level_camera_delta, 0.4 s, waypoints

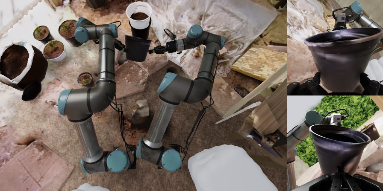R 34 965 593, -98 6 -21, -11 68 73, 0. L -115 942 594, 83 49 -27, 17 -68 -72, 88. Camera 1160, -1 96 29, 100 1 0

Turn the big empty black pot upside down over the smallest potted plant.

R445459462462503520501 L455442466469482501500
